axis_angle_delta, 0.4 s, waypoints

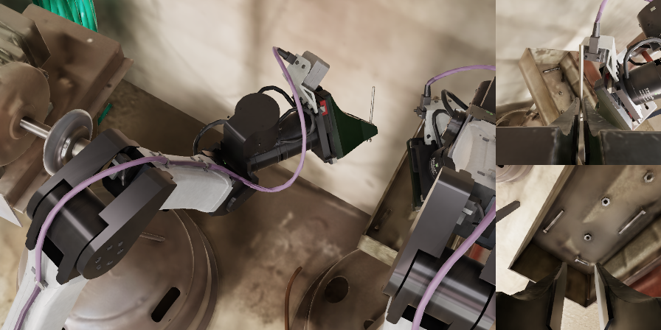R 354 -331 1014, 25 12 -96, 21 -98 -7, 30. L 418 -222 1113, 51 -86 0, -70 -42 58, 3. Camera -60 -99 1907, 45 5 -89, 11 -99 0

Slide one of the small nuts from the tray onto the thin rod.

right position: -0.3 -0.8 -5.8; rotation: -0.78 0.35 -0.52 7.6; gripper: 3.0
left position: -2.4 0.1 -9.5; rotation: 0.28 -0.66 -0.70 24.9; gripper: 0.0
